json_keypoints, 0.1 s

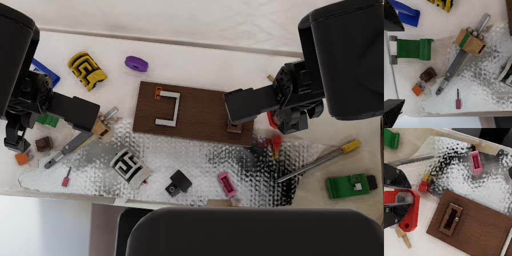R 329 -122 120, -4 -3 -100, 94 34 -5, 24. L 278 361 114, -4 24 -97, -98 18 8, 100. Camera 135 36 855, 21 2 -98, 9 -100 0
{"right": {"points": [333.8, -118.1, 240.2, 308.8, -129.8, 121.4, 350.0, -114.7, 119.3]}, "left": {"points": [283.1, 332.5, 230.3, 219.2, 371.4, 118.8, 337.4, 350.1, 108.8]}}

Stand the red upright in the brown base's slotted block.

{"right": {"points": [339.0, -100.5, 248.0, 321.7, -100.3, 128.9, 340.8, -94.7, 127.8]}, "left": {"points": [282.9, 332.6, 230.3, 219.4, 371.4, 118.7, 337.0, 350.0, 108.8]}}
